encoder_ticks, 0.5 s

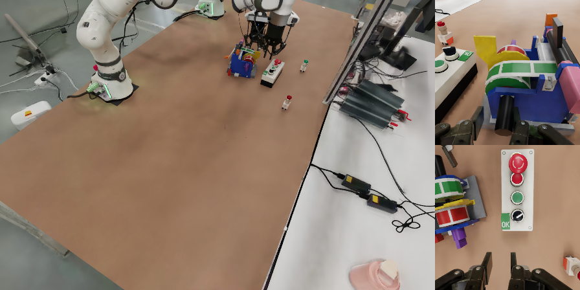R joints 32 46 5 -62 -1 108 -54, 618 -81 190, -1 4 -100, 100 1 -1, 28. L joints -80 36 43 -126 -126 131 136, 490 77 84, 25 -78 -57, -95 -30 -1, 40. Camera 859 -1163 863, -24 55 -80, 88 47 6
2407,2574,2105,1344,2037,3275,1429,28,1137,2460,2543,620,613,3536,3596,40

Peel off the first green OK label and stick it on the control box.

2407,2574,2105,1345,2037,3275,1429,28,1101,2293,2618,490,719,3552,3619,40
